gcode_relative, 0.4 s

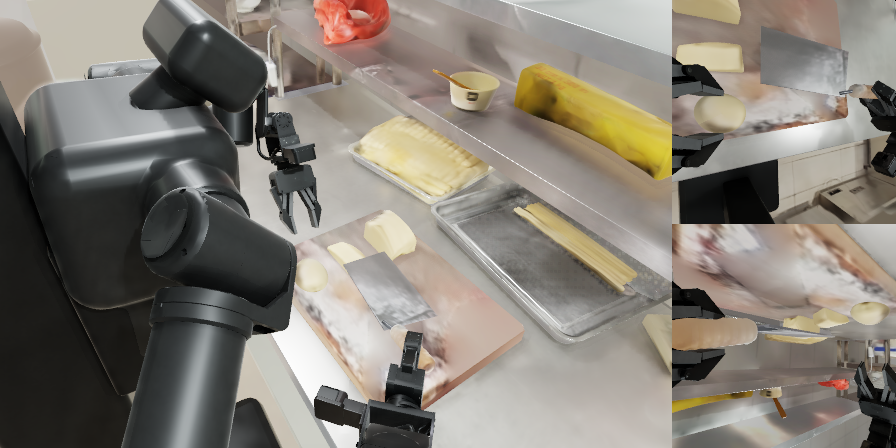R 290 -209 139, 69 72 -12, 4 12 99, 29. L 247 129 177, -1 -53 -85, -100 4 -1, 41. Camera -68 -596 818, 37 68 -63, 88 -47 0

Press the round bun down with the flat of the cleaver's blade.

T1 G91 G1 X-20.9 Y51.7 Z-0.6 A0.2 B0.2 C3.0 S0.0
T2 G91 G1 X0.3 Y-0.1 Z0.0 A0.0 B0.0 C0.0 S40.0
